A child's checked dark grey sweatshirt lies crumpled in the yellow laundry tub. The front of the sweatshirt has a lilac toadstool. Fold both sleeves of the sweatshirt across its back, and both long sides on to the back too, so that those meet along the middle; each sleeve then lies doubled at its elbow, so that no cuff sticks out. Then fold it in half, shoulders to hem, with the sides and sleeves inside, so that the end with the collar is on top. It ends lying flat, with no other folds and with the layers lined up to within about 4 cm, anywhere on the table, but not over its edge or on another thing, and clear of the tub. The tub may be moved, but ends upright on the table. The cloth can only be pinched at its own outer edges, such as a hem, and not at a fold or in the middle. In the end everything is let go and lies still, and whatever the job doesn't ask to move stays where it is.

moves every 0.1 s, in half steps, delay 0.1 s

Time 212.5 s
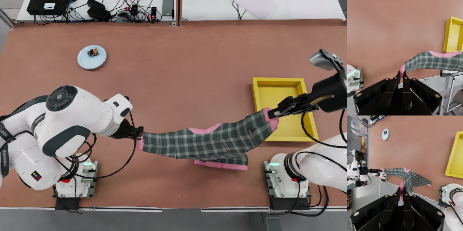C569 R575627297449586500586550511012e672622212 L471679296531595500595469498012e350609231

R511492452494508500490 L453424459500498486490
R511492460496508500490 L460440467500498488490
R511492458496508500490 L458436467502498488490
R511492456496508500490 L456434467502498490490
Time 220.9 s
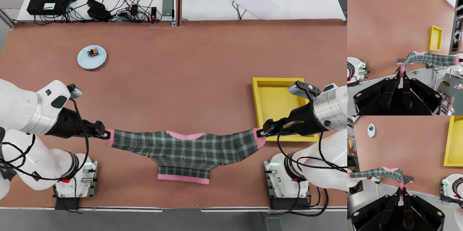C569 R573649290456590500590544498012e682629212 L454648291547588499589453500012e335631222

R495546578 L503550578504500508490
R495546578502498498490 L503550578504500508490
R497548580 L503550578502500506490
R497548580 L503550576502502506490
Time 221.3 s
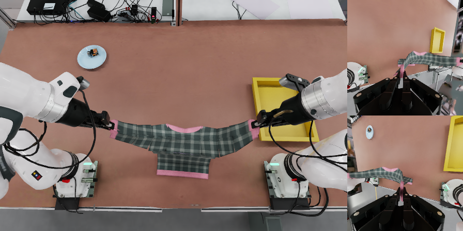C569 R573655300457590500590543498012e679624214 L454655301545589499589455500012e338625223

R497548580 L503550576502502508490e534442526
R497548580 L503552576502502508490e538440527
R497546578502498498490 L503552576504500508490
R499546578 L503552576502500508490
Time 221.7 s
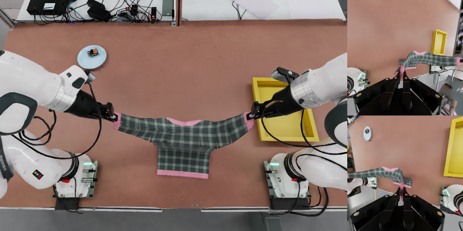C569 R573662309458591500591542498012e675618217 L454661311545589499589455500012e342619225

R499546578 L503552574502502508490
R499548580 L503552574502502508490
R501550580 L503552574502502508490
R501550580502498498490 L505554574502502508490
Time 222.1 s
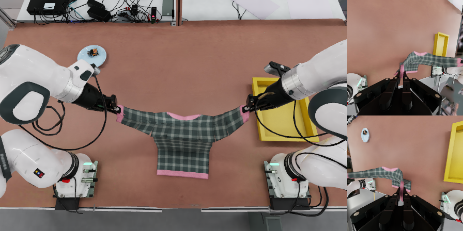C569 R572668319458591500591542498012e670610222 L454667320544590500590456501012e348612229

R501556584 L505560578502504508490
R501562588 L505568582502504508490
R501554574e447450551 L503560568502504508490
R501558574e447452557 L503566568500504508490
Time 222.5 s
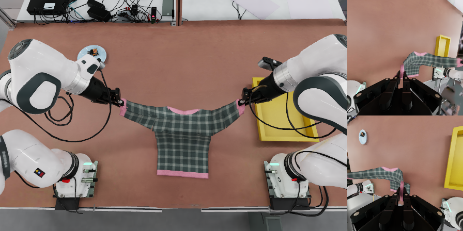C569 R572675329459591500591541498012e665603229 L455674330544590500590456501012e353605235

R499560574 L505568568502504506490
R495564580 L505572574502504504490e555442581
R493548562 L507560556502504504490e547454567
R491552564500498506490 L509562556
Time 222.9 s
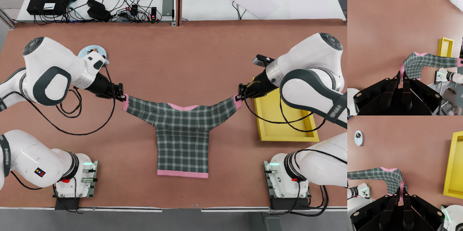C569 R573684338461592500592539499012e659596237 L454683340543590500590457500012e358598243

R489552570500500508490 L513564560
R489558578500500510490 L517568568
R489548566500500508490 L517556556
R489552568500500508490 L519560560
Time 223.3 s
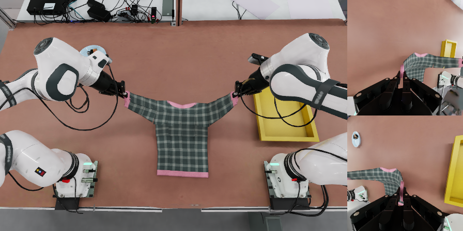C569 R573692346461592500592539499012e654591247 L453691348543590501590457500012e364593252

R489554572500500508490 L523562566
R489560580500500508490 L523568574498504500490
R491548566500500508490 L523558560
R491554570500502508490 L525562562
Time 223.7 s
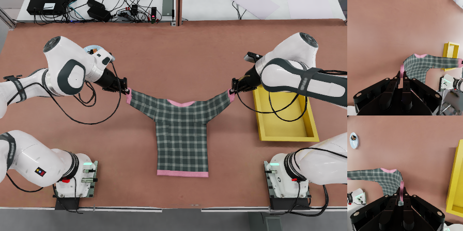C569 R573700354460592500592540500012e649588259 L453699356543590501590457501012e370589263

R489556574500502508490 L527566564500504500490
R489562582502502508490 L527570570
R491550568502500506490 L527560556
R491556570502500506490 L527566558
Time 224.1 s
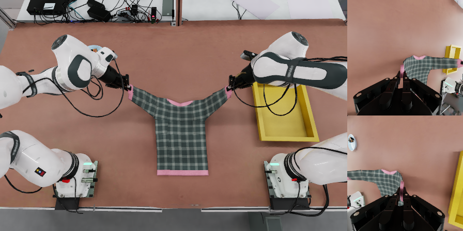C569 R573708363459591499591541500012e643587271 L453707365544590501590456501012e377587275

R491558574502502506490 L529568562500504500490
R491562578502502508490 L529572566
R493552568502502506490 L527566556
R495550562502502506490 L527564552
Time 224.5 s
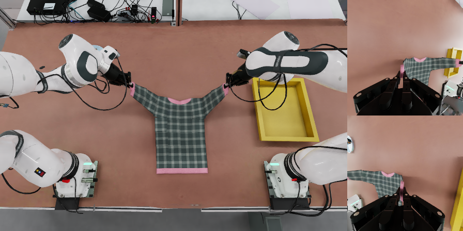C569 R573716371458591499591542500012e638587283 L453715373545589500589455501012e384587286

R495544556502502506490 L527558544500506500490
R495536550504502508490 L527550540
R497530544504502508490 L524546534
R497526540504502506490 L522540528
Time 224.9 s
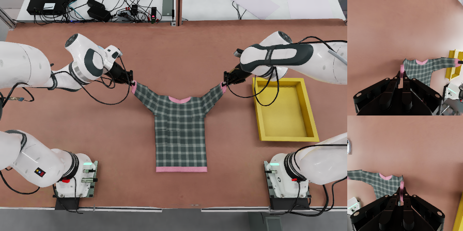C569 R572723377458591498591542500012e634590293 L454721379546589499589454501012e389589295

R498520534504502506490 L522536522
R496518532504502506490 L520532518
R498516530504502506490 L518530518
R498516528504504506490 L518530516
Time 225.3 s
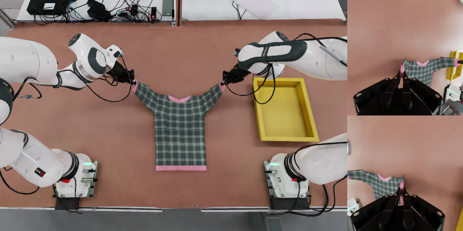C569 R572726380457590498590543500012e632591297 L454724382546589499589454501012e392590299

R498516528504504506490 L516532518
R498512524504504506490 L516528514
R500508520504502506490 L516524510
R500504518504502506490 L516520506
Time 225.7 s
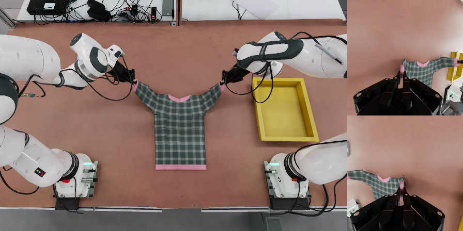C569 R572728382457590498590543500012e631592300 L454726384546589499589454501012e394591301

R500500516504502506490 L516518504
R500500514504504506490 L514516502
R500498512504504506490 L514516502
R500500510 L514512500
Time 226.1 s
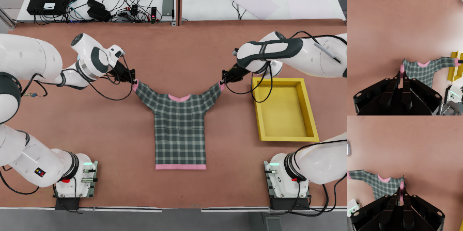C569 R572728383456590499590544500012e631592300 L455727385545589499589455500012e395592303

R500502506 L512508500
L506502498
hold
L498496498
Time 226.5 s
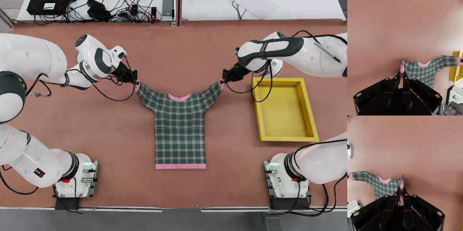C569 R572729384454589500589546499012e631592301 L457729385545590499590455499012e396592304

L496496498
L496496498
L496496498
L496496498
